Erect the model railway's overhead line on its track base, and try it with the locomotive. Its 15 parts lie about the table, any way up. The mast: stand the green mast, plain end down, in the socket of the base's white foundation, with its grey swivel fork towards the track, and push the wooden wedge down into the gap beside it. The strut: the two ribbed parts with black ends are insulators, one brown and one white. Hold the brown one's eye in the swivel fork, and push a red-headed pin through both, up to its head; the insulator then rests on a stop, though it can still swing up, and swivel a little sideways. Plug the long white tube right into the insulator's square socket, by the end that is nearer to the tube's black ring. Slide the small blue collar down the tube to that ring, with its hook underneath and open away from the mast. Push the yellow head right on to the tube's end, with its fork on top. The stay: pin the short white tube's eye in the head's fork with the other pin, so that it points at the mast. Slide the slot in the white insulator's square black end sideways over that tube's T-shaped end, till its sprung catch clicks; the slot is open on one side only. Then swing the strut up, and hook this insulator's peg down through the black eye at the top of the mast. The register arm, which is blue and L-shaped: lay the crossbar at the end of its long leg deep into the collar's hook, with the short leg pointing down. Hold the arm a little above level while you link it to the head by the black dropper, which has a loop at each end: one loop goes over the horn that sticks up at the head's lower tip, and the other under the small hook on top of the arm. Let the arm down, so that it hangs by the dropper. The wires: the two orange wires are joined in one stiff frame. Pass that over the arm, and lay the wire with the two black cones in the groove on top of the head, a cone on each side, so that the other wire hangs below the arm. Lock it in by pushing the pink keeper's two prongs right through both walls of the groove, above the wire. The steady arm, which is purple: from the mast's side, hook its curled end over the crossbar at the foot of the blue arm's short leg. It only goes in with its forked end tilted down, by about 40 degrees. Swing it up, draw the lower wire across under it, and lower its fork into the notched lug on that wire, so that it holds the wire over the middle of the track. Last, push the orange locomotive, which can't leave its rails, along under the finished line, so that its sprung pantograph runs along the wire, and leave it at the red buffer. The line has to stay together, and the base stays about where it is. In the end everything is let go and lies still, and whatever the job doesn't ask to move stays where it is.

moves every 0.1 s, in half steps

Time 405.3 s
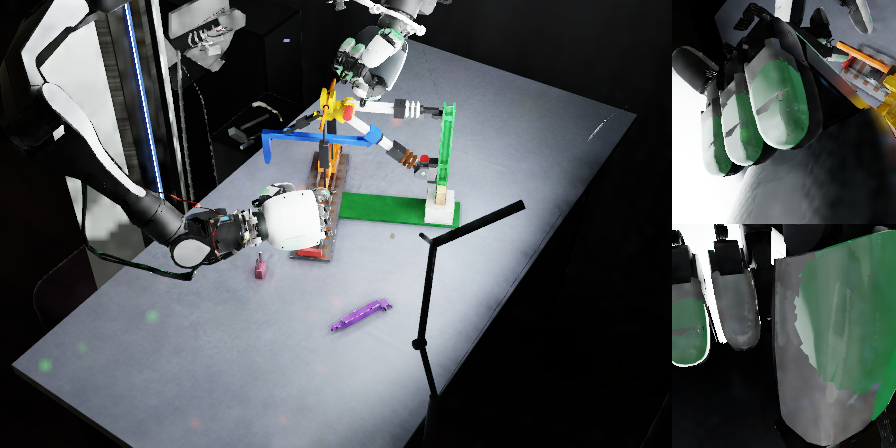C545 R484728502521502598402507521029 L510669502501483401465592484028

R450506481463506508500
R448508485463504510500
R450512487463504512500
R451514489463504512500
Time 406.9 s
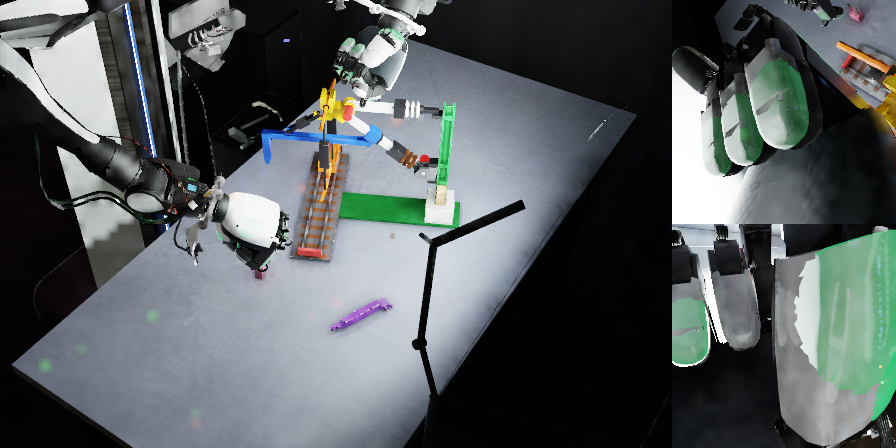C545 R465745483514583555402502521029 L510669502501483401465592484028

R500524500494498503500
R500520500496498502500
R500518500496500502500
R500516498496500502500
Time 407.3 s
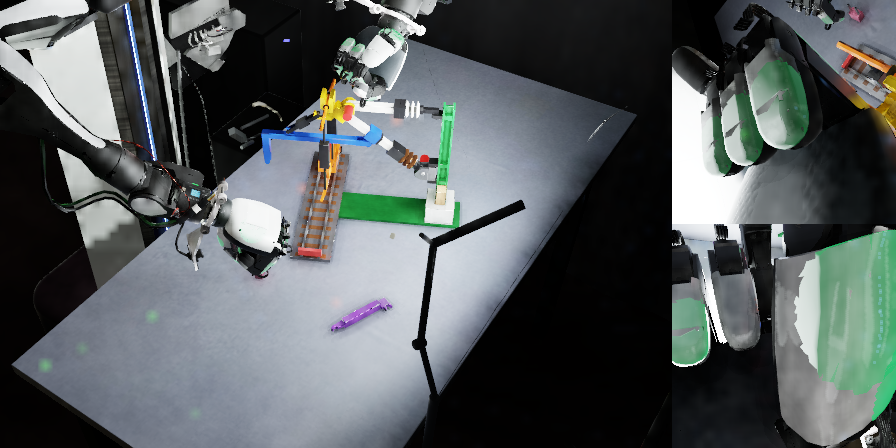C545 R464749482512585552402501520029 L510669502501483401465592484028

R500518500496500502500
R500514500
R500508502
hold
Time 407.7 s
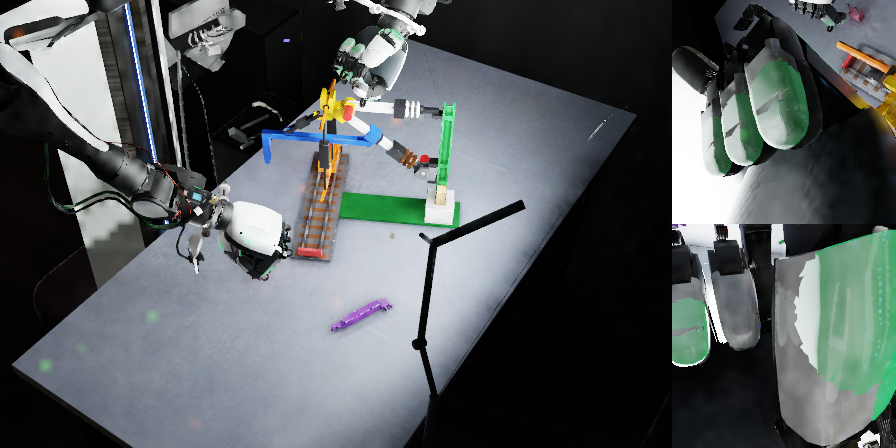C545 R464751482511586550402500520029 L510669502501483401465592484028

hold
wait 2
R504474500494484499500
R508448497488472497500
R506442483481470496500
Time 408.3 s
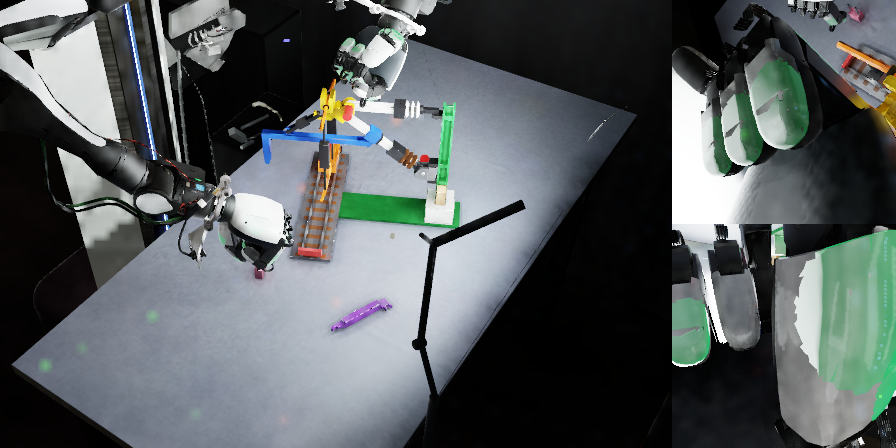C545 R465746483505588547400502507029 L510669502501483401465592484028

R503448475477472496500
R502470482478472498500
R503484492480472498500
R506502501482470500500
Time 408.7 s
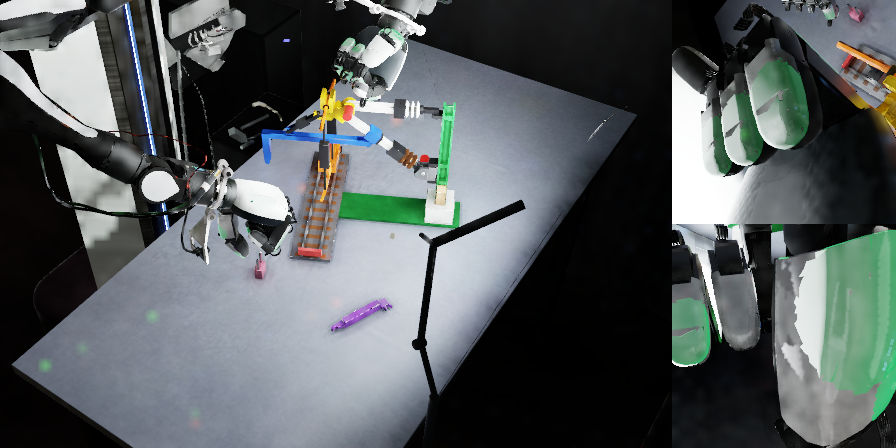C545 R466741481498594534401503484029 L510669502501483401465592484028

R507514509484468502500
R505528510490478501500
R503530510496490500500
R499528510498494500500
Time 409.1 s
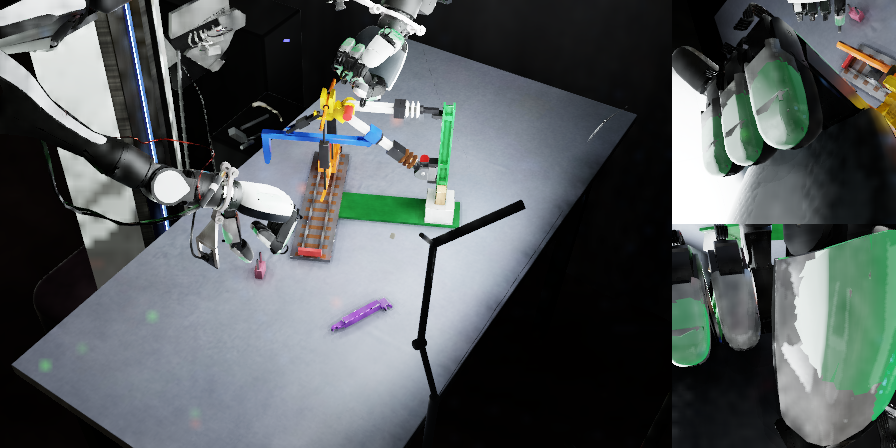C545 R467745482494596527404502471029 L510669502501483401465592484028

R497524508
R499520508500496502500
R499516508
R501516506500496500500
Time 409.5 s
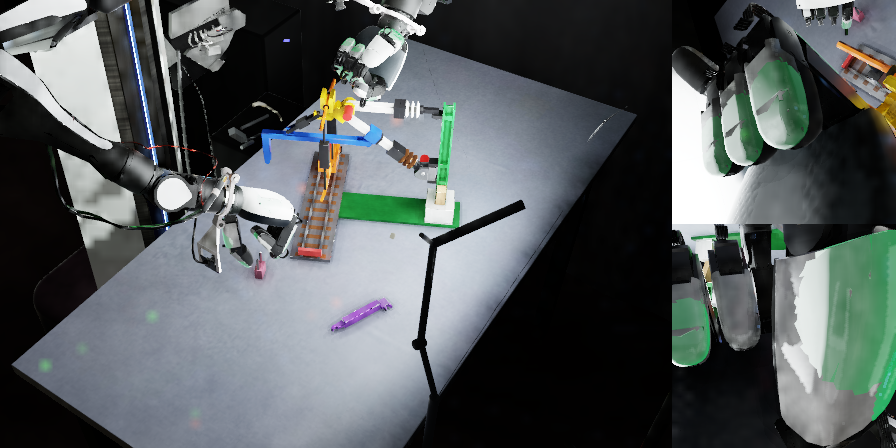C545 R466748483492596526405501469029 L510669502501483401465592484028

R499516506
R500514504500496500500
R500508502
hold
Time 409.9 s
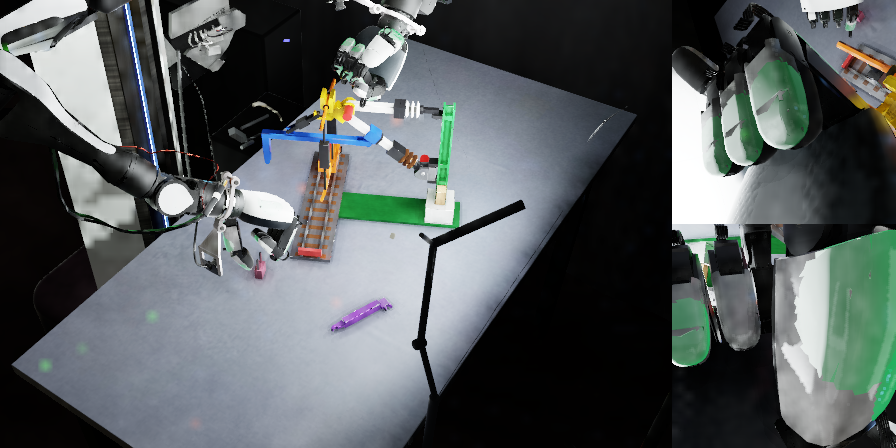C545 R466750484492596526405501467029 L510669502501483401465592484028

hold
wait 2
R498500500504512502500
R498500498508522501500
R494502499512526503500
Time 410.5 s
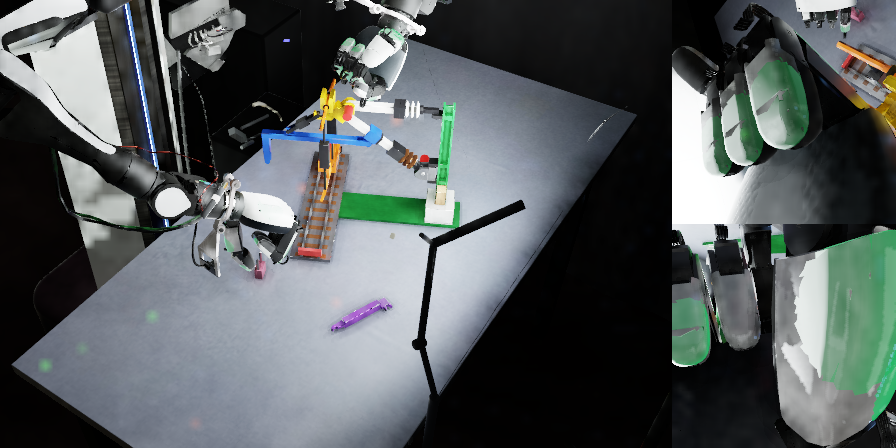C545 R467750483495595531403502477029 L510669502501483401465592484028

R492502501512526503500
R492500499512526501500
R494498501512524501500
R494498501512524501500
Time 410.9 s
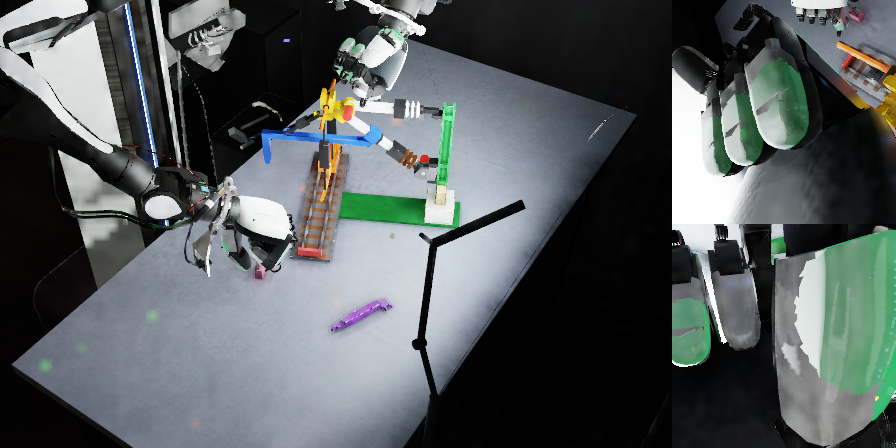C545 R466751483500592539400502496029 L510669502501483401465592484028

R494498499512526501500
R494498499512526501500
R494498499512526501500
R496498500512526499500
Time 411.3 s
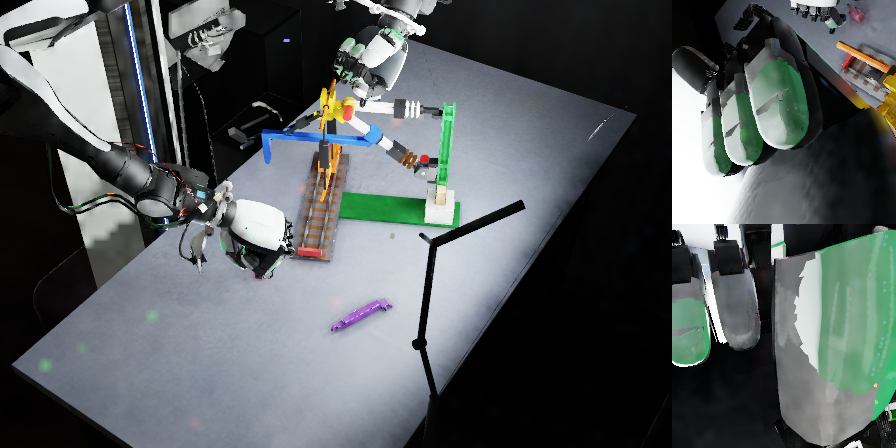C545 R465751482508588546401501515029 L510669502501483401465592484028

R496498500512526499500
R496510504508514499500
R499518508
R501522508
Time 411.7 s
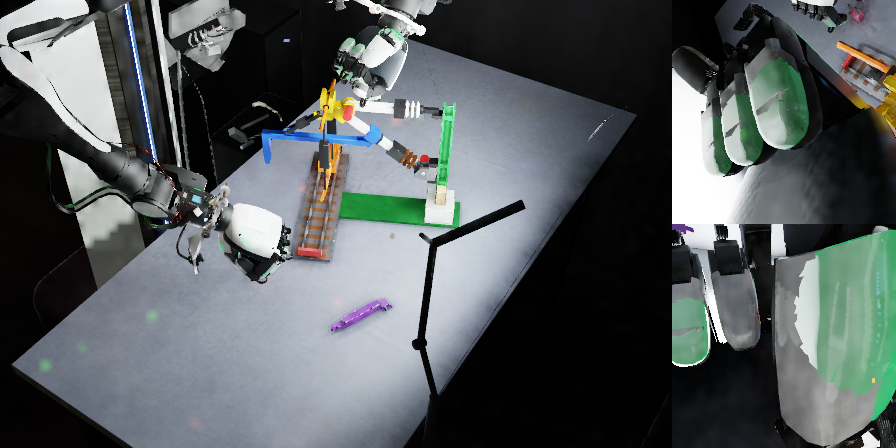C545 R464753482512586549403500524029 L510669502501483401465592484028

R501520508
R503516506
R502514504
R502514504
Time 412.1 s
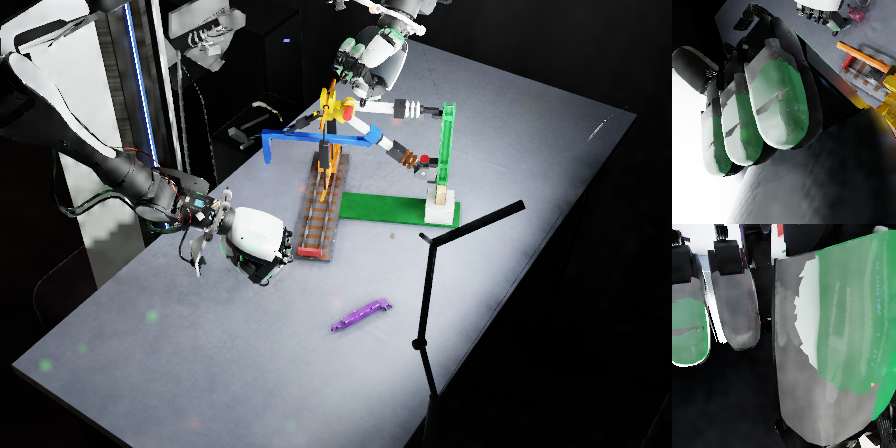C545 R465756483512586550403501523029 L510669502501483401465592484028

R500514504
R500512504
R500506504
hold
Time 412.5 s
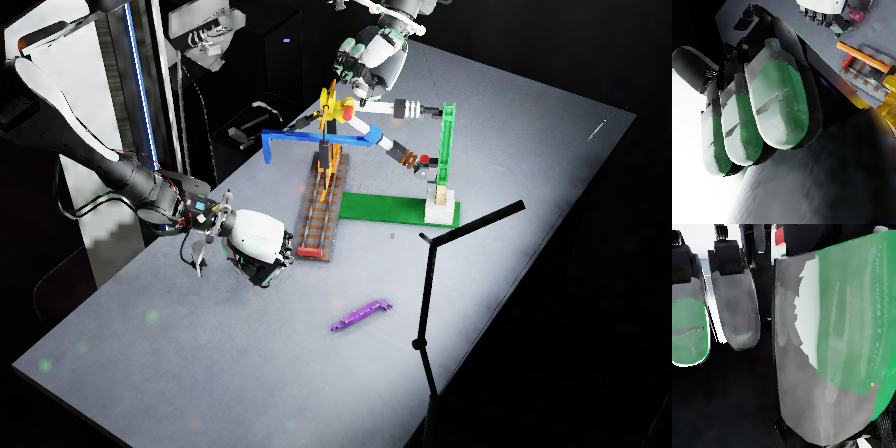C545 R465757484512586550403500523029 L510669502501483401465592484028

hold
hold
R500500498500500500474
R500500498500500500474
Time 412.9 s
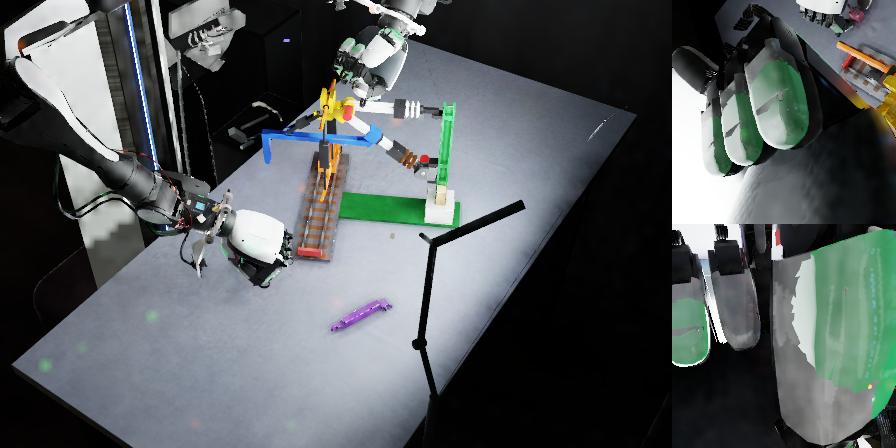C545 R465757484512586550403500523019 L510669502501483401465592484028

R500500498498500500484
hold
hold
hold
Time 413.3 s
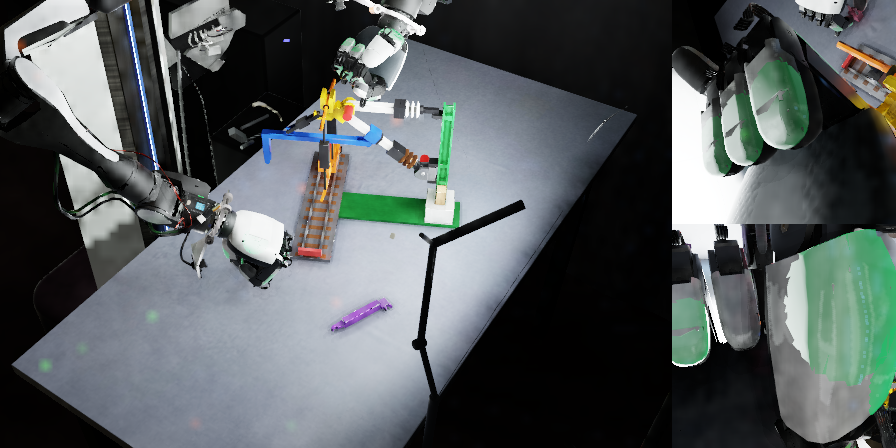C545 R465757483512586549403501524013 L510669502501483401465592484028

hold
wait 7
R500476500 L496500504505500513521
R500454498 L495500509511498529521
R504432500508504497500 L493500511514498535517
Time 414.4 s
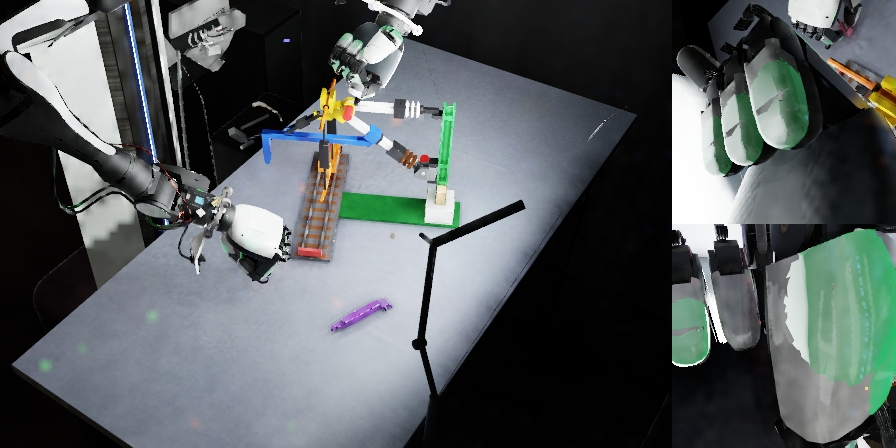C545 R464753484511586550403499523013 L509668503504487401454588487039

R510420497513506493500 L493500511513498531511
R508426497511506493500 L495500509511500525507
R510430501517508488500 L493500509511500529506
R515432510529510485500 L493500511514498535505
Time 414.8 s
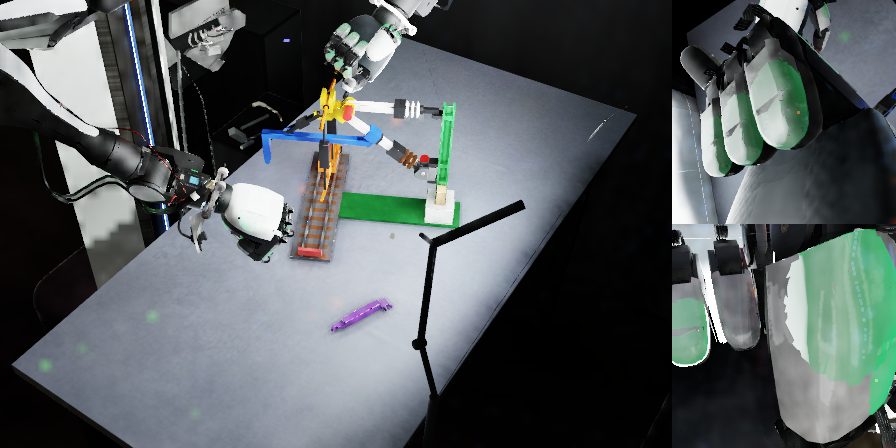C545 R467739486520577561404502528013 L507667505507496400437578493044

R517434512531510485500 L491500513516498538505
R517436510531510485500 L491498513514498539505
R515438512531510485500 L493498513514498539505
R516438514531510485500 L493500513516498538500
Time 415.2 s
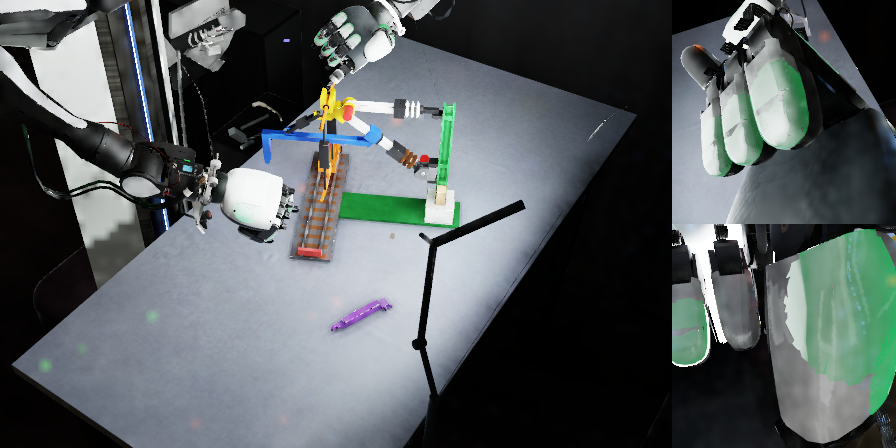C545 R471727490531558575407504536013 L505667506507509401419559499044

R516438516533508484500 L493500513516498538500
R514438517535506484500 L494500515514498537500
R514442515533506484500 L496500515514496537500
R515442512531508485500 L496500515516496538500
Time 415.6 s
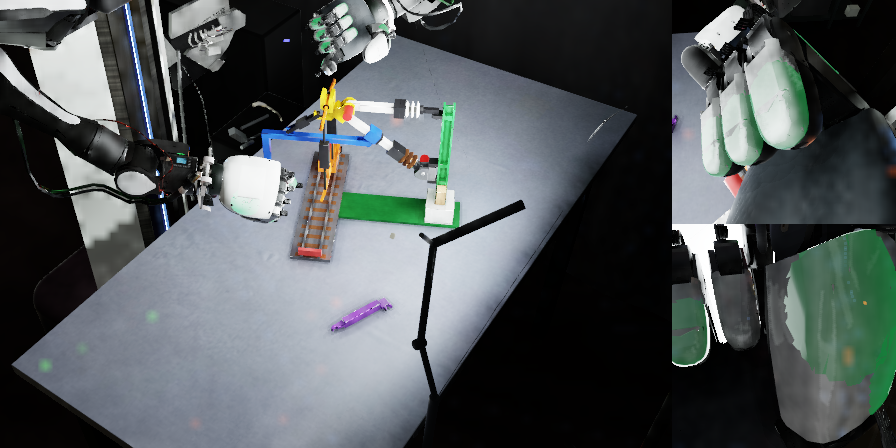C545 R473716494540534585409503541013 L504666508506521402407536502045

R516442514532508482500 L496500515516498538500
R516440516534506482500 L494500515514498539500
R516442518534506482500 L496500515514498537500
R516444518532506482500 L498502514516498537500
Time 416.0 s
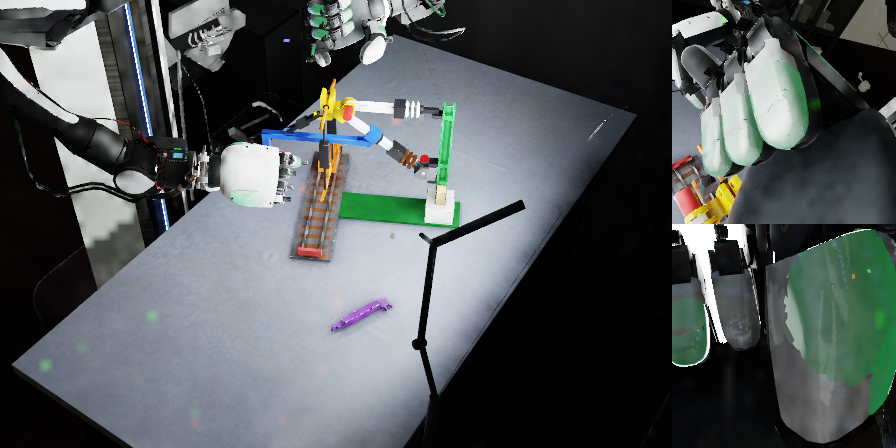C545 R477704497547509588412503547013 L502666510500532405401510503045

R516444522534504480500 L498502514516498537500
R517446524534502480500 L498500514516498538500
R517448526534502480500 L498500514516498538500
R517448526534502480500 L500500514514496537500
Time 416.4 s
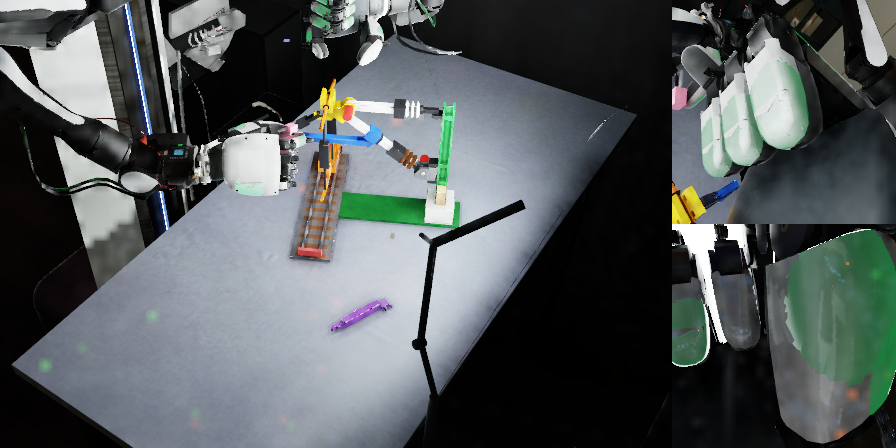C545 R480693501549482585414504550013 L501666513491542409401484502045

R515450529534502480500 L500502514516496537500
R515450531534502480500 L500502516516496538500
R513452531536502478500 L502500516516498538500
R511452531536502478500 L502502516516498537500
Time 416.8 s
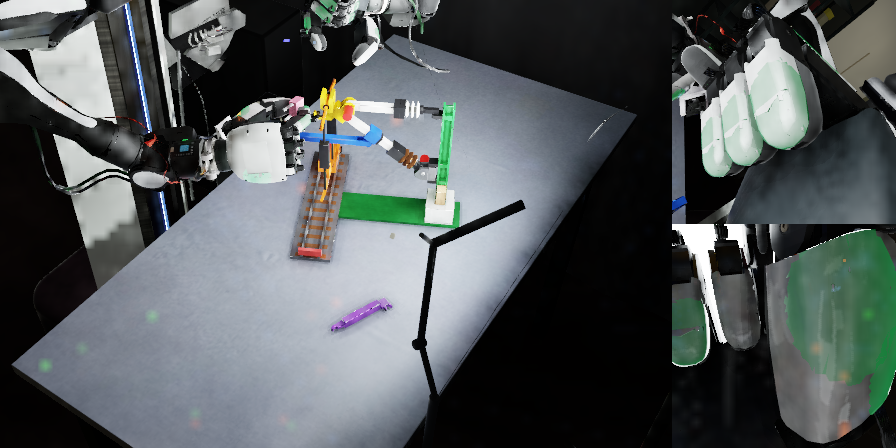C545 R483683505547457577416503554013 L500665515480548415409459498045

R511454531536502480500 L501500514516496537500
R509458531538502482500 L501500514516498537500
R507460531538502482500 L501500514516498538500
R507462531538502482500 L501500514516498538500
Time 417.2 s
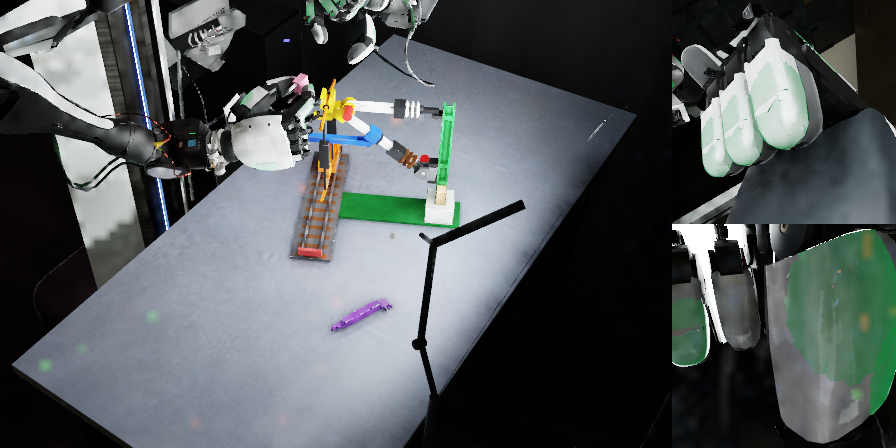C545 R485676508544434561418499557013 L500665517468551420423437492045

R505464532538502484500 L500500514516498537500
R505466532539504486500 L500498514514496537500
R503478526525500489500 L500498514516496538500
R500490518510498495500 L498498514516498538500
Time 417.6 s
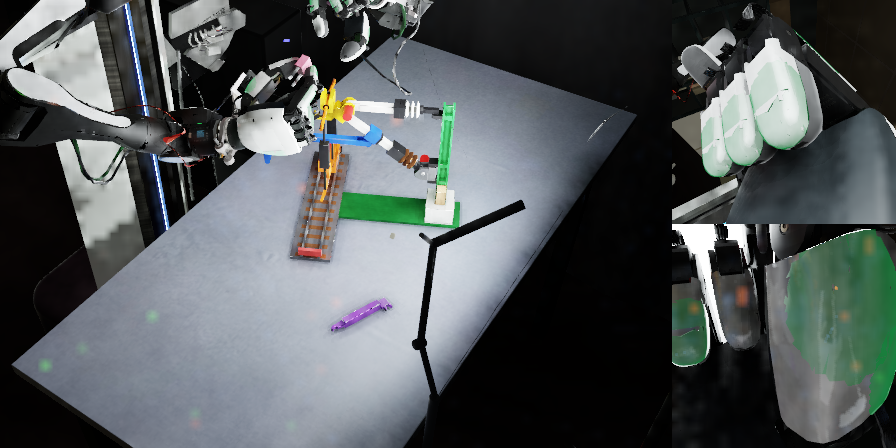C545 R486671512540421546419494559013 L499664519455549425441421484045

R499498506 L498498514516498537500
L496498515516496537500
L493500513516496537500
L489502513518496538500
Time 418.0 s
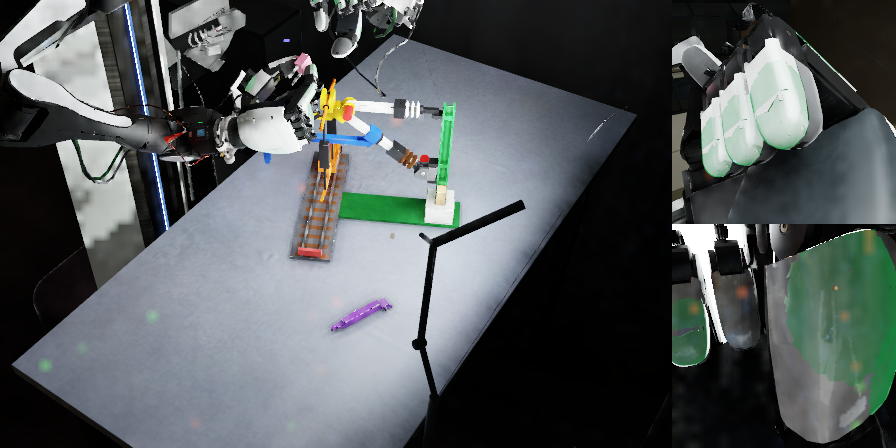C545 R486671513539420546419494558013 L497664521444543430463410475045

L487506505513498529500
L488508499510498517500
L487510495507498511500
L487508493505498510500
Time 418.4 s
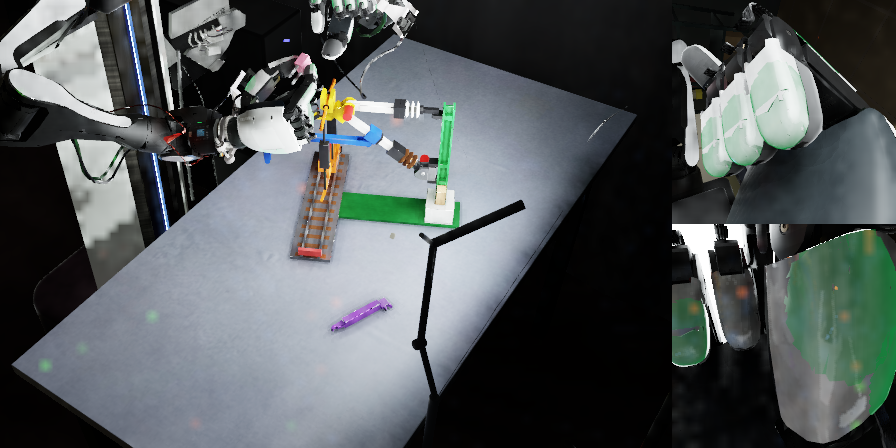C545 R486670513539420546419494558013 L494665521439540431475408469045

L487508493505500510500
L487508493505500510500
L491508495505500508500
L494506499
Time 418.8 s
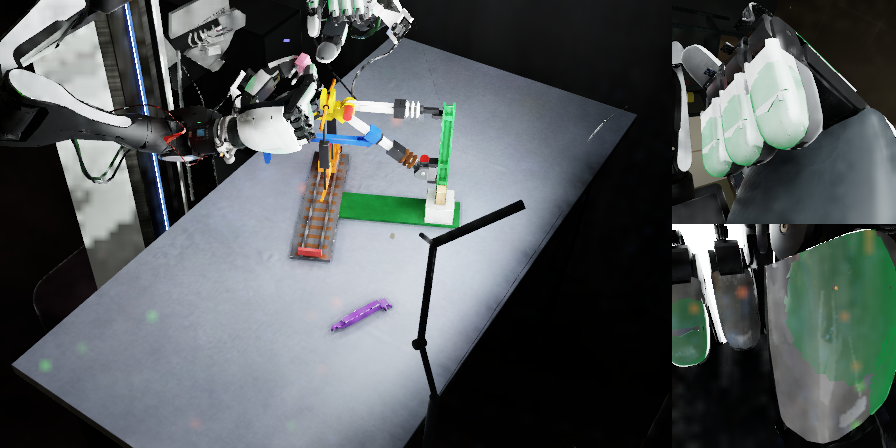C545 R486670513539420546419494558013 L492665520438539432479408467045

hold
hold
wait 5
L491506487500498500500
L483512474498498498500
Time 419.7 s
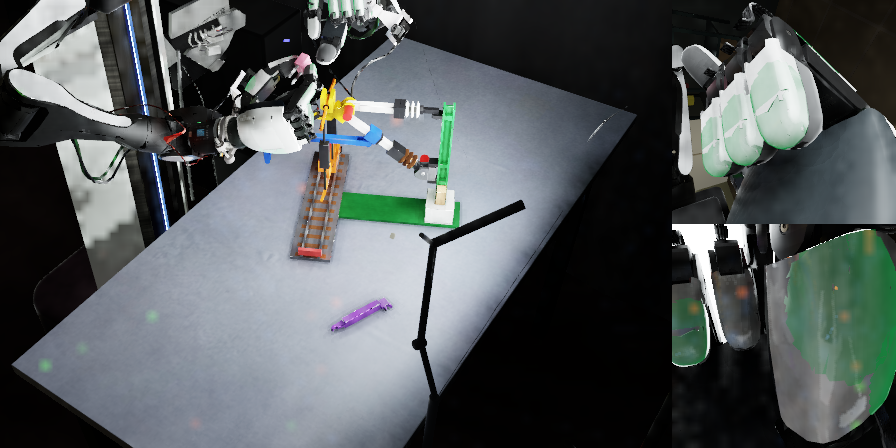C545 R486670513539420546419494558013 L492666519439539431480408466045

L482512478
L478510480
L482510480500500500500
L484508480
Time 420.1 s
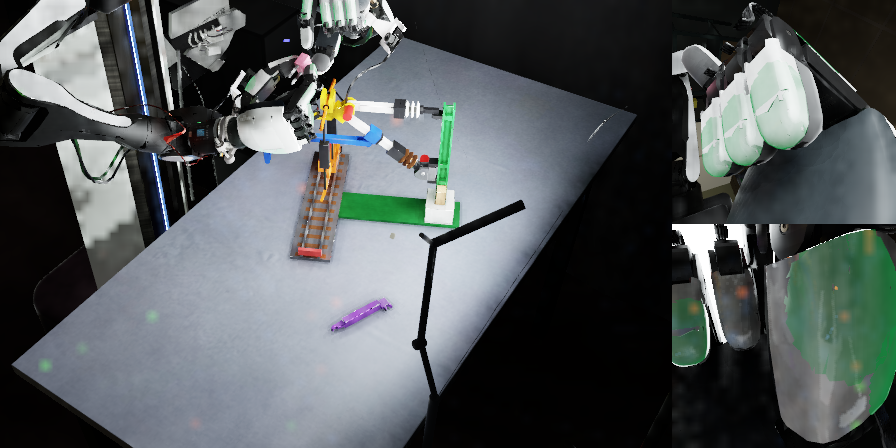C545 R486670513539420546419494558013 L490668515440539430479408467045

L482508484
L484506486
L487508487
L487508487
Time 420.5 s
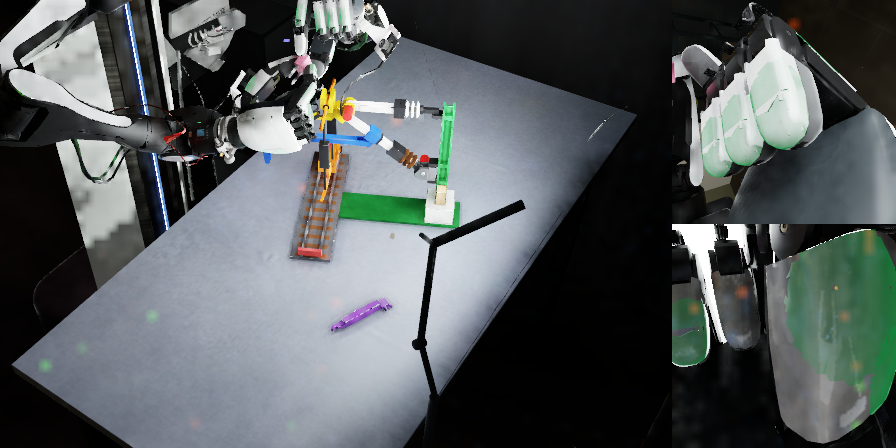C545 R486670513539420546419494558013 L487669513439539430479408467045

L487506487
L491504491
L494502497
hold
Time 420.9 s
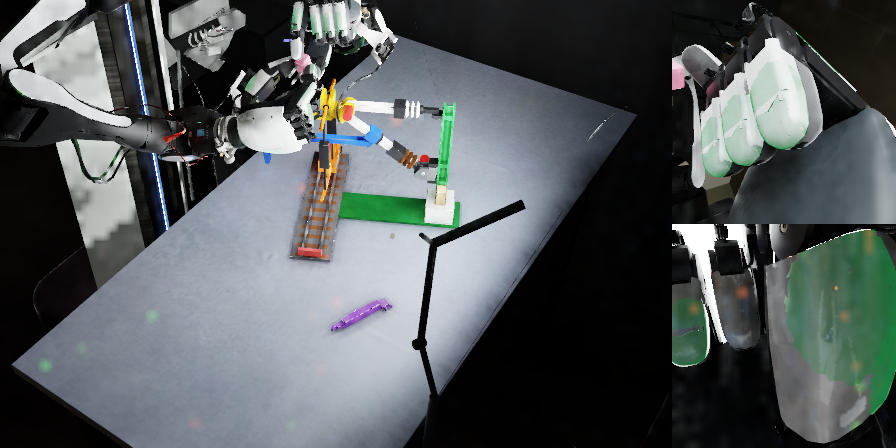C545 R486670513539420546419494558012 L486670511439539431479408467045

hold
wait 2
L500500498498498500465
L500500498498498500465
L498500500500500500475
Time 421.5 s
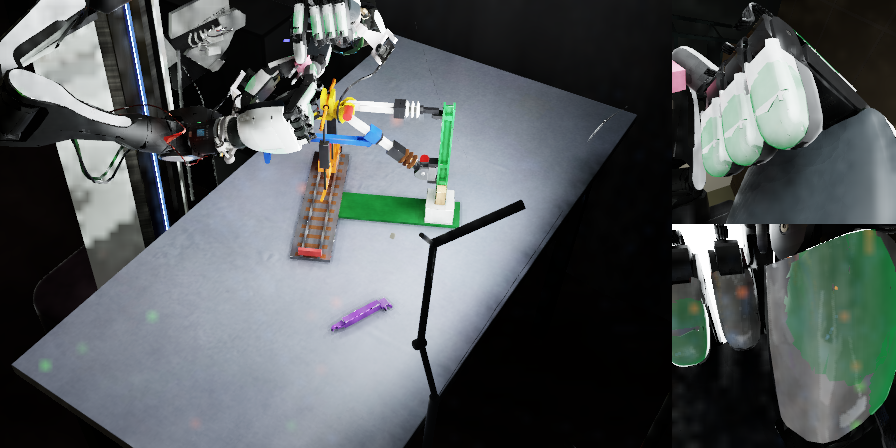C545 R486670513539420546419494558012 L486670511440538430480408467024

L498498500500502500490
L500498500500500500493
L500500500500500498493
L500500500500500498493
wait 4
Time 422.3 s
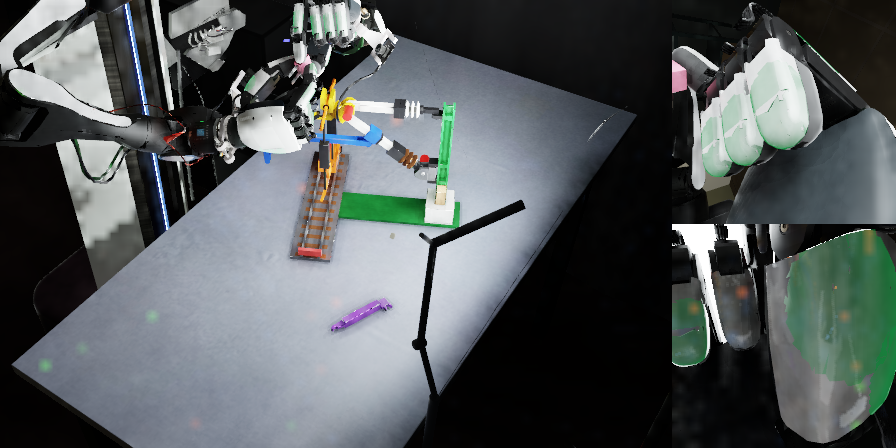C545 R486670513539420546419494558012 L486670511439538430480408467023

R502502500500500500526
R502502500500500500526
R500500502500500500518
R500500502500500500512
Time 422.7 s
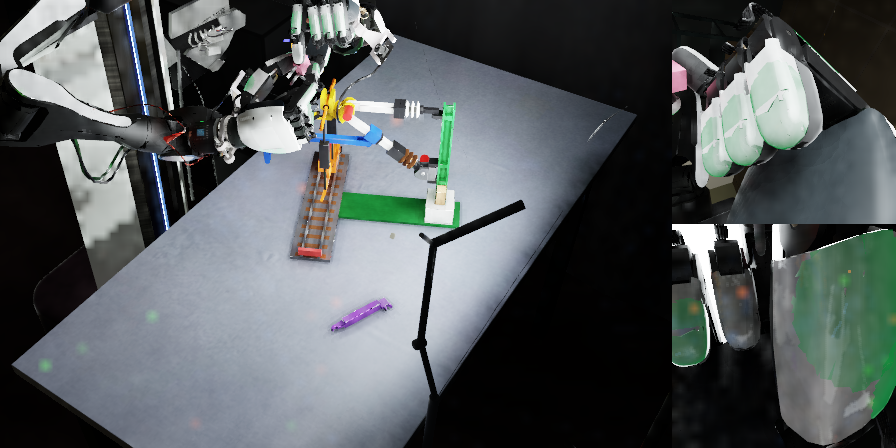C545 R486670513539420546419494558025 L486671511440539431479408467023

R500500500502500500508
R500500500502500500506
R500500502500500500505
R500500502500500500505
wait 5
R493516491
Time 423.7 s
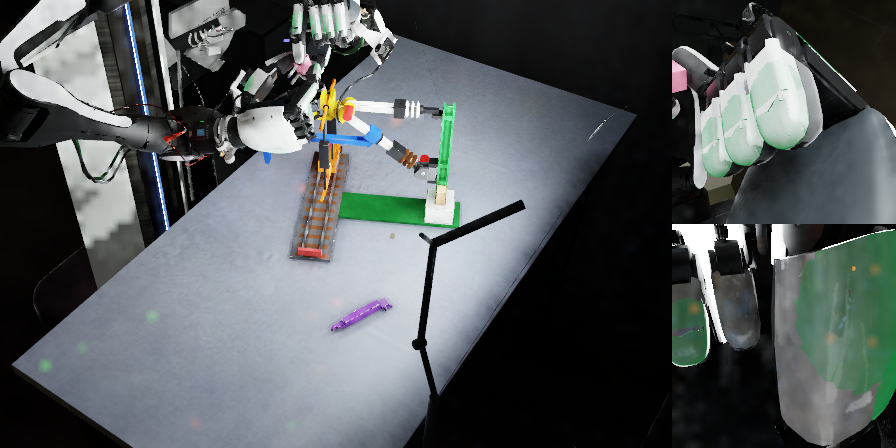C545 R486670513538420545419494558028 L486670511440539430479408467023

R486532481
R479550472
R478556466
R482558460491498507500
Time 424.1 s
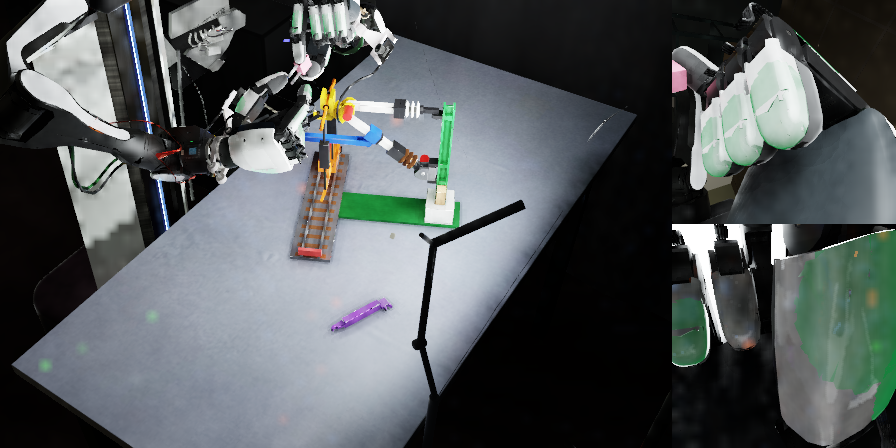C545 R482678508539420545419493558028 L486670511440539430479408467023

R489562453483496514500
R493552452482498516500
R496546444476498523500 L496506484503492488490
R496546440473494527500 L492510467507482475490
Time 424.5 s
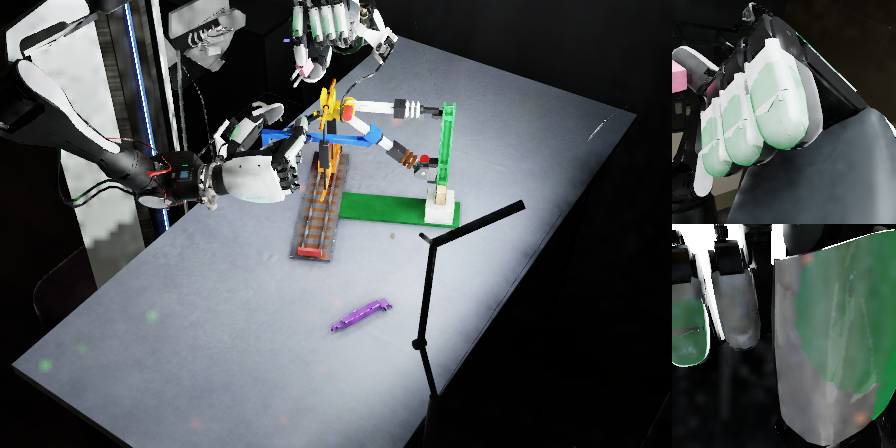C545 R480689501545430556417490555028 L487671509446543428476410464023

R497546434471494531500 L484514465511482467490
R500546428469498531500 L479516472513486466490
R501542432469498531500 L480520480512488464490
R501540434471496533500 L480522484512488463490
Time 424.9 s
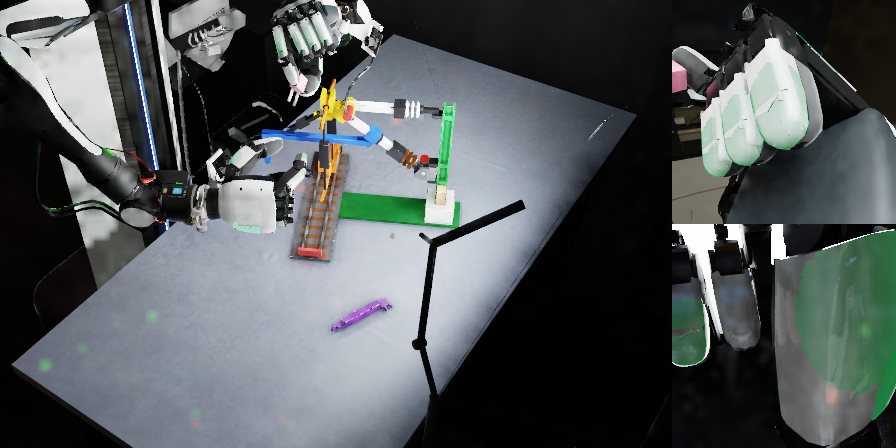C545 R480698491555453569417482553028 L484675504466559427460421454023

R503538437471496533500 L481524490510490463490
R507536437469498531500 L481524496510490463490
R514538440469498531500 L484528500512492463490
R518540446469496531500 L485528506512494461490
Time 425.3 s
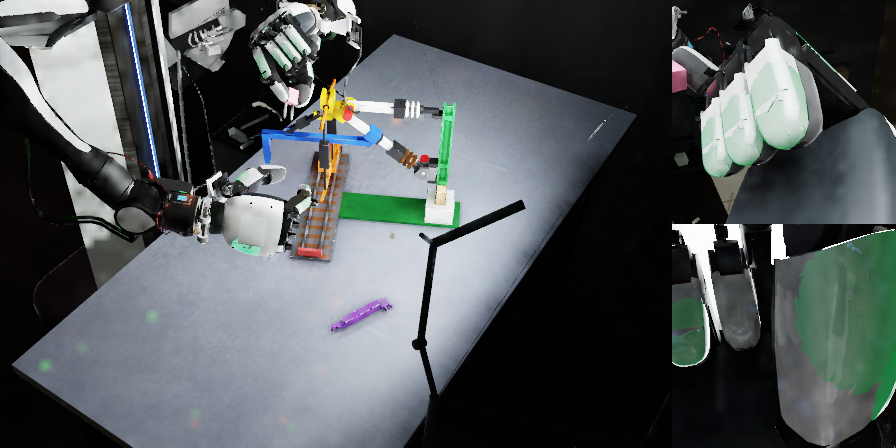C545 R482706482558479578419475554028 L481680502487571430444437446023

R525540449471498529500 L489530509510494461490
R529538451471498529500 L489530511510494461490
R534538456469498529500 L490534515512494461490
R536536458469500527500 L492534519512494459490
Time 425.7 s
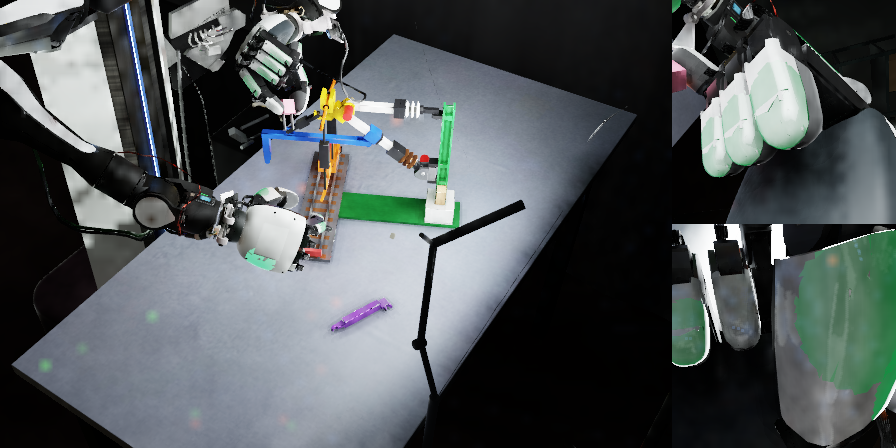C545 R487713474557508582423472557028 L480686504510576436432458440023

R536536460471502525500 L494534523512496459490
R536536462471504527500 L495536525512496461490
R532536462471504527500 L497534526510496461490
R530536465471506527500 L497538528512496461490
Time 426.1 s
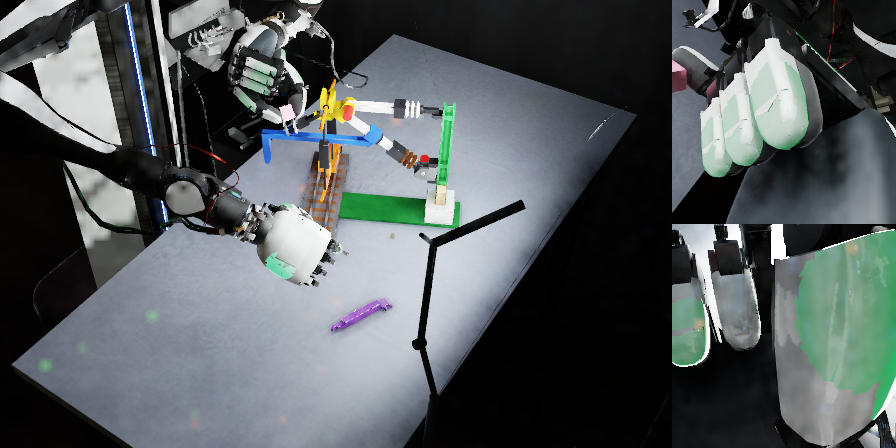C545 R492720466554536576428472564028 L479692509532574441425482436023

R526540465471508527500 L497536532512496459490
R523542469471508525500 L499534532509496457490
R519546472469508525500 L498532534508498459490
R517550474469508525500 L498532534508496459490
